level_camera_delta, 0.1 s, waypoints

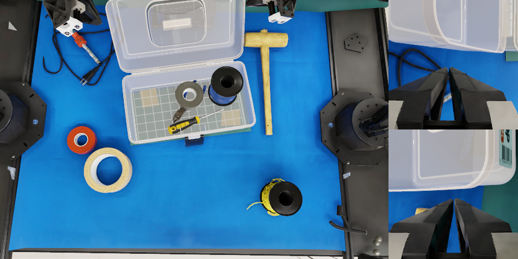R 165 629 439, -54 84 6, -15 -17 97, 0. L -198 629 384, 53 85 -5, 15 -15 -98, 0. Camera 793, 4 98 20, 100 -5 0

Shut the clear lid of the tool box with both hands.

R483492496501499501500 L519494502500501499500
